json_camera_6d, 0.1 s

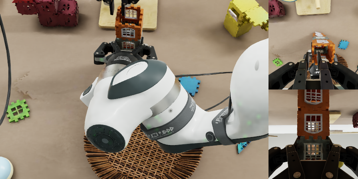R -11 -115 941, 10 -58 81, -99 -9 6, 54. L -35 -174 855, 0 51 86, 99 10 -6, 22. Camera 867, 0 -51 -86
{"right": {"position": [-0.011, -0.115, 0.941], "rotation": [-0.039, 0.810, 0.585, -0.994, -0.091, 0.060], "gripper": 0.054}, "left": {"position": [-0.035, -0.174, 0.855], "rotation": [0.118, -0.856, 0.503, 0.993, 0.100, -0.063], "gripper": 0.022}}

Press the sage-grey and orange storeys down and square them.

{"right": {"position": [-0.011, -0.115, 0.941], "rotation": [-0.040, 0.809, 0.586, -0.994, -0.092, 0.060], "gripper": 0.015}, "left": {"position": [-0.033, -0.178, 0.844], "rotation": [0.119, -0.856, 0.502, 0.993, 0.101, -0.063], "gripper": 0.062}}
